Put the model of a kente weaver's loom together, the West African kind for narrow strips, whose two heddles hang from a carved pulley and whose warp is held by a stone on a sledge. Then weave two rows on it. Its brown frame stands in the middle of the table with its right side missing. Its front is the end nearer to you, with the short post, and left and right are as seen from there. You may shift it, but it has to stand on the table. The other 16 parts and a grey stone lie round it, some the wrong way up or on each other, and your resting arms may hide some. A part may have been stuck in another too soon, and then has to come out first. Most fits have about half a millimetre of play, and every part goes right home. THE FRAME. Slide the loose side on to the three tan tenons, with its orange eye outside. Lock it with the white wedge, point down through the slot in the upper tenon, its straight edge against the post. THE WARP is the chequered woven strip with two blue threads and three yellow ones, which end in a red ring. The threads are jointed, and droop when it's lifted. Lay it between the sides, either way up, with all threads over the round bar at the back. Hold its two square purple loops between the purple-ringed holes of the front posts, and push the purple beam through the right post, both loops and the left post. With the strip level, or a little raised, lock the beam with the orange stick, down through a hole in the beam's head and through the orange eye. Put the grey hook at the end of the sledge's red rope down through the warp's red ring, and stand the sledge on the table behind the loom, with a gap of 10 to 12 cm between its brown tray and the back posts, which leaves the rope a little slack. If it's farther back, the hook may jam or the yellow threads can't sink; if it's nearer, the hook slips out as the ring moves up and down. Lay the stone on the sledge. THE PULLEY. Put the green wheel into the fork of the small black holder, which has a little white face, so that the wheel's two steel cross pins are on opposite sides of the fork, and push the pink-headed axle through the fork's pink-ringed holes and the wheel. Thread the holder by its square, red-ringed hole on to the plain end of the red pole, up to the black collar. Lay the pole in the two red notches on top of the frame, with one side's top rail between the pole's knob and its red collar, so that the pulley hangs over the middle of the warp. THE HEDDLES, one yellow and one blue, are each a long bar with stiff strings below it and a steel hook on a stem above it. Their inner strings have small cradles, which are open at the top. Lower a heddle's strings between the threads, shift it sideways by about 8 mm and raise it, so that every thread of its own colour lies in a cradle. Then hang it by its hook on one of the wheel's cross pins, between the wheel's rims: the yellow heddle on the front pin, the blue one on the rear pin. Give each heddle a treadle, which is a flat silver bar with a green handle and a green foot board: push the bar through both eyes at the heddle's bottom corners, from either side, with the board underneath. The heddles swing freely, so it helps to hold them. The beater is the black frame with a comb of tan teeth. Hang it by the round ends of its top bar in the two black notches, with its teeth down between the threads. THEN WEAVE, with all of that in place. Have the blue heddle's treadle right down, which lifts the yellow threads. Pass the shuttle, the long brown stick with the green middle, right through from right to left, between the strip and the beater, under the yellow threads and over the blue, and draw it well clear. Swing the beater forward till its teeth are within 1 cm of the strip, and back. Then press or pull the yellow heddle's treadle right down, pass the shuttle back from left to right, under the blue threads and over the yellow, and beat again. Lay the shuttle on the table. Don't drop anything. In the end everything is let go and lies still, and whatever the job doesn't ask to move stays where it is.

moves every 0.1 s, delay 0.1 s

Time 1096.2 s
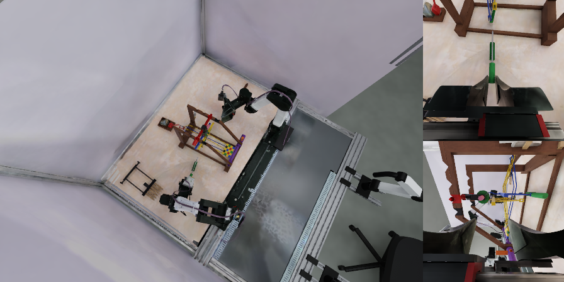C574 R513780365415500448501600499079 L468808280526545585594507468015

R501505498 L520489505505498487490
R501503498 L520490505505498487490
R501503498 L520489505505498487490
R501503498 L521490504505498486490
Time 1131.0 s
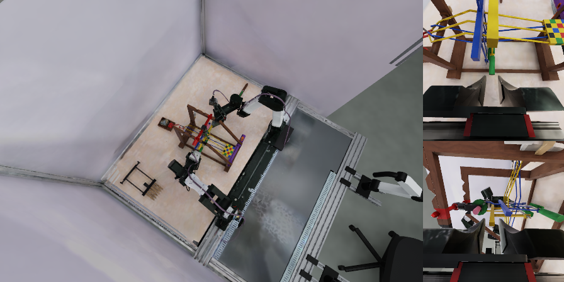C574 R499781357415499448497600502033 L480805316542538582589501454028

L497493490
L496492492
L495491494
L495492494
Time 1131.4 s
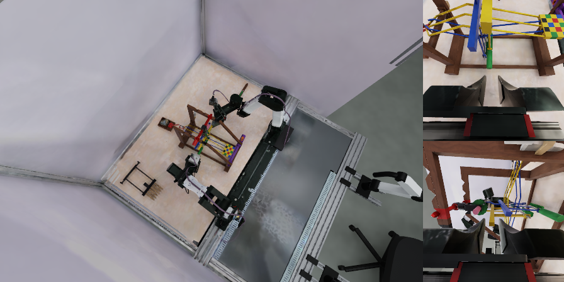C574 R499781357415499448497600502033 L480805312543539582588501453028

L495492494
L496492496
L498493499
L499493501
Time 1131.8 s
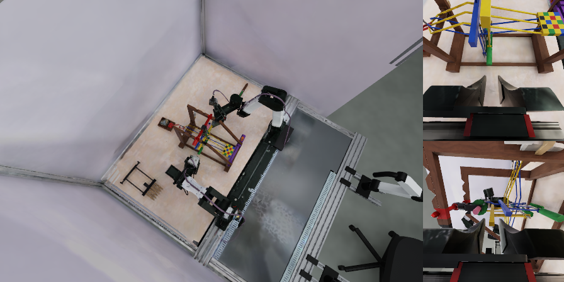C574 R499781357415499448497600502033 L479805310543539581588501453028

L498493502
L498493503
L498493503
L497493503
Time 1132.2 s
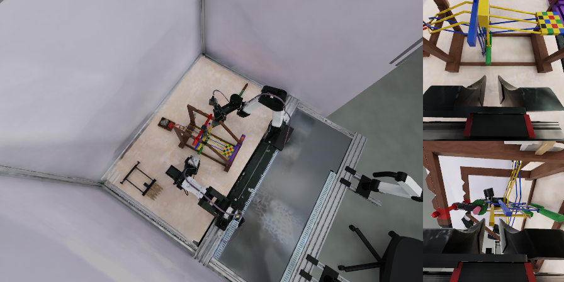C574 R499781357415499448497600502033 L479805309544539581588501452028

L497493503
L497493503
L497493503
L497493503
L498494503
L499497501
hold
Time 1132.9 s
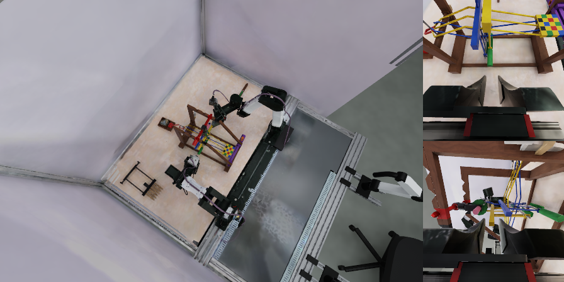C574 R499781357415499448497600502033 L478803310544538582588502452028

hold
hold
hold
R509500507 L484502499495494500511
R519500514 L469504498491488500511
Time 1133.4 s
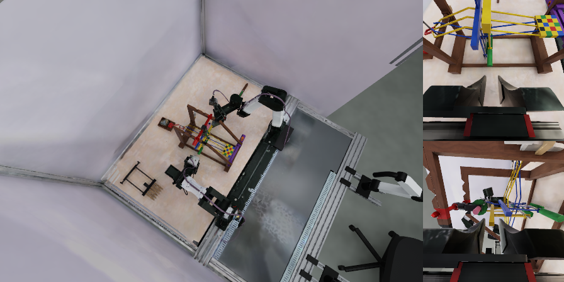C574 R499781357415499448497600502033 L478803310544537582588502452029

R520500514 L469505498491487500507
R527499517 L462511495487483499500
R531497516 L459517494484480498500
R528498512 L463516495486483498500
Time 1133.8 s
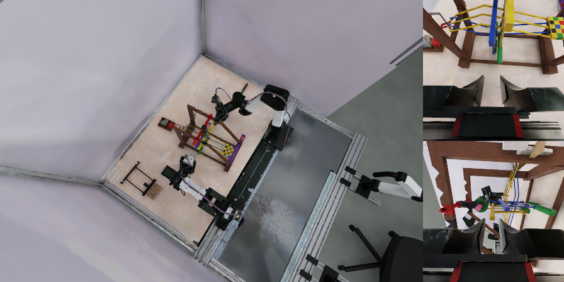C574 R503780361414499448497600502033 L470801310535541584592501461038

R530492514504499502500 L457516493486481498500
R531487512507499503500 L455518490485478498500
R527490509507499502500 L462518490486481498500
R528488510511501502500 L458516488487479498500
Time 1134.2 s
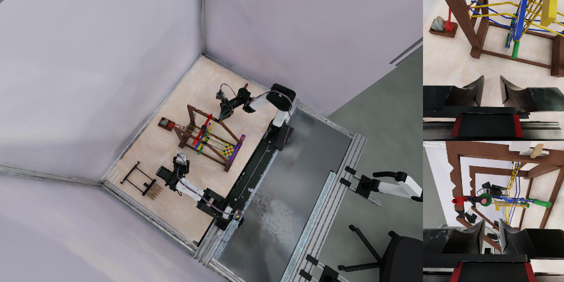C574 R511776366414498449494600506033 L460801308523549584597497475038

R527490509513501501500 L455514486487477498500
R523497507511501499500 L461515488488480498500
R523495508514503500500 L458513485489478498500
R521497508516503499500 L456513483489477498500
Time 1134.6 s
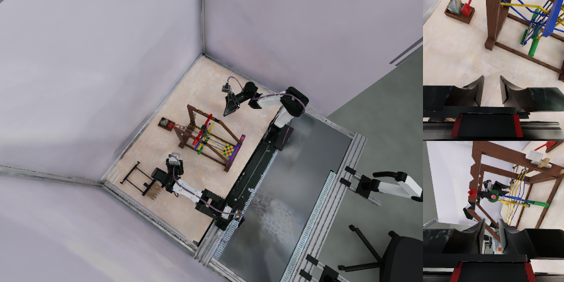C574 R518767369413499451488597519033 L450802305510556583600495492038

R517500508513503498500 L461513485490480498500
R517493510516503501500 L457512482490477499500
R517492510518503501500 L456512480490476499500
R514497509514503500500 L462512482492479499500
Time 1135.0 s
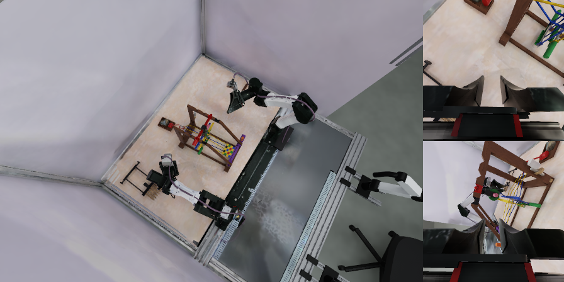C574 R523763371411503455486593535033 L440802301497561579599494508038

R515490507516503501500 L457512479492477499500
R514489505517503501500 L455513477492475499500
R511492506514503500500 L460512480493478500500
R510488505517504502500 L457513477494476500500
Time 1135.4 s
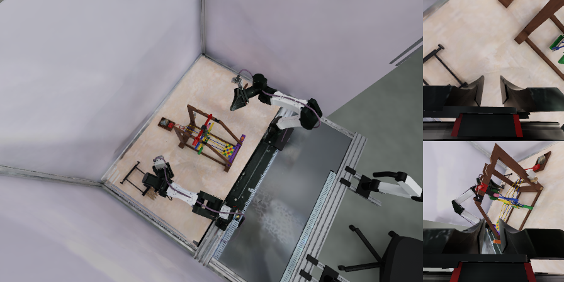C574 R527756372409507458483585550033 L431802295485565574596493526038

R508487504518505501500 L455513474494474501500
R505491504515505500500 L460512478495477501500
R505485504517506502500 L457513475495476501500
R505485503518506502500 L455513474496474502500
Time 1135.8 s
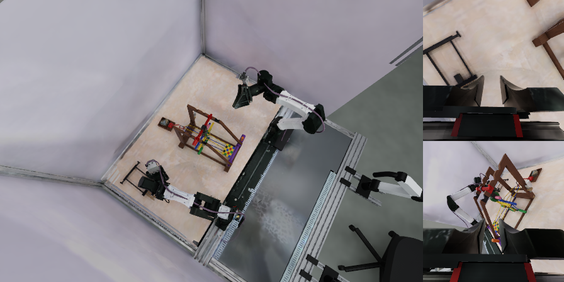C574 R529748372408509463481574565033 L422803288473568568590493543038

R504490504515506501500 L459513477496477502500
R504486502516505501500 L458515475496476502500
R503488501515505501500 L460514475497477503500
R503488501515504501500 L460513476497477503500
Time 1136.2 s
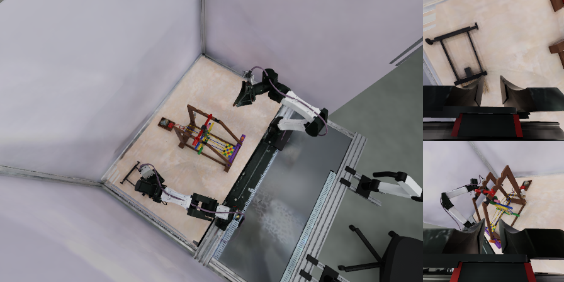C574 R531742372405510469482562577033 L414805282462570561581494558038

R502494502511503500500 L467511480498481503500
R501496503510503500500 L470510483498483503500
R500498503508503499500 L472509485498485504500
R500497502508503499500 L473509485498485504500
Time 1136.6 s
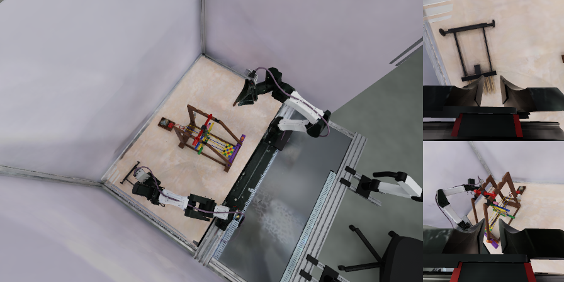C574 R533737372404511473482552584033 L408807277455571554573495568038

R500495502508503500500 L474509485498486504500
R500495502507502500500 L476509486498487504500
R499497503506502500500 L477508488498487504500
R499498503506502500500 L477508488499488504500
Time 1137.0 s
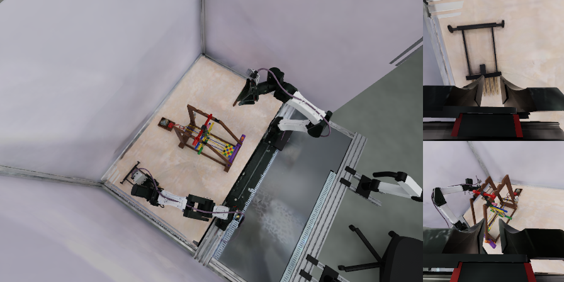C574 R533734371404512476484546587033 L405808274450571551568495573038

R499498502506502500500 L477507488499488503500
R499498502505501500500 L478507489499489503500
R499499502504501500500 L480506490498490503500
R498501503503501499500 L484507493498492503500
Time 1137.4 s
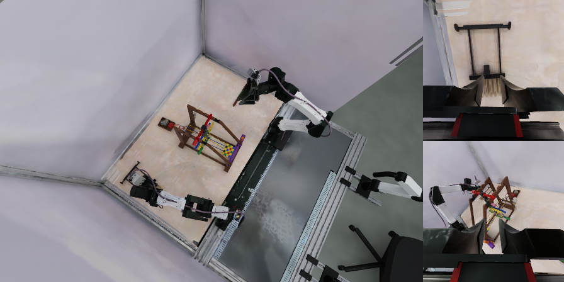C574 R534733371403512477484542589033 L403809273448570548564495576038

R498503503 L486507494498493503500
R498503502 L486507495498493503500
R498503502 L486507495498493503500
R498503502 L486507494498493503500
